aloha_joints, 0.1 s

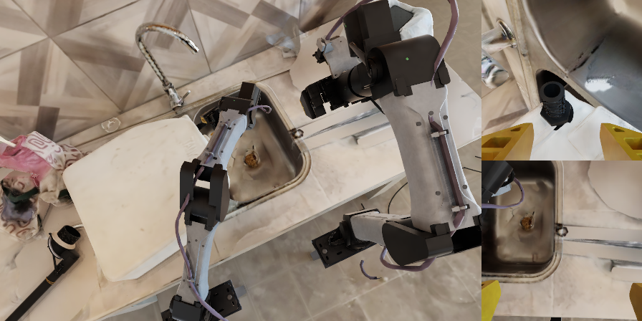R joints -12 77 97 -83 -6 -10, 277 -270 316, 47 2 -88, 0 -100 -2, 94. L joints -39 148 129 -63 -49 35, 483 0 64, 55 54 -64, -71 -10 -69, 45. Camera 5 -7 845, 38 -4 -92, -40 -91 -13
[-0.684, 2.591, 2.255, -1.107, -0.860, 0.610, 0.48, -0.205, 1.336, 1.693, -1.448, -0.106, -0.176, 1.00]

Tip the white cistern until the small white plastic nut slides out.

[-0.671, 2.604, 2.274, -1.097, -0.856, 0.629, 0.49, -0.205, 1.336, 1.693, -1.448, -0.106, -0.176, 1.00]
